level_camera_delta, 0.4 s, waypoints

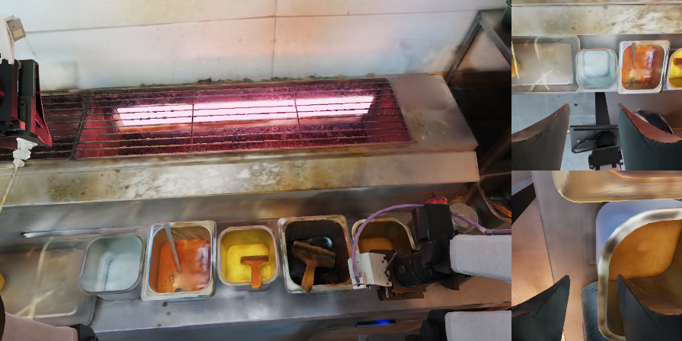R 295 769 238, -31 94 14, -7 -17 98, 46. L -327 395 325, 0 88 47, 100 -3 5, 46. Camera 850, 0 83 56, 100 0 0

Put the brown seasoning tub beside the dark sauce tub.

R510348539501546502501 L500500500500500500499
